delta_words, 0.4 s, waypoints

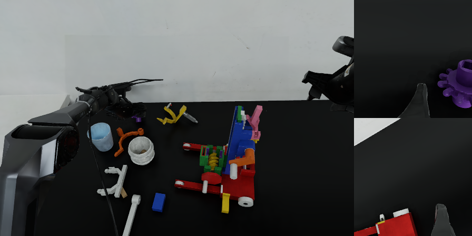R 322 357 373, 10 86 50, 86 17 -47, 45. L -186 589 572, 21 85 49, 98 -20 -7, 69. Camera 635, -3 73 68, 100 4 0

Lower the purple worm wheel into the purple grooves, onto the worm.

R right 0 tipaway 0 open 1 L right 6 down 18 away 9 tipaway 0 open 1
